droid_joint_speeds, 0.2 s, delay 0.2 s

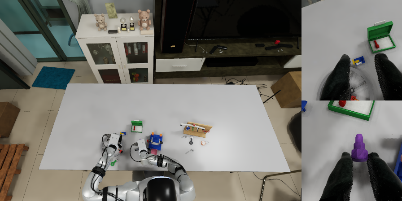R joints -42 4 69 20 80 15 -68, 305 105 41, 75 18 -64, 24 -97 0, 18. L joints -28 105 -43 -25 -93 18 9, 319 245 201, 84 -15 -51, -26 -95 -15, 28. Camera 28 42 1169, 49 -1 -87, -1 -100 0

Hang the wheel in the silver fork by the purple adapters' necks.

[-0.02, 0.03, -0.03, 0.00, 0.06, 0.03, -0.04, 1.00, -0.02, -0.01, 0.04, 0.26, 0.76, 0.22, -0.92, 0.63]
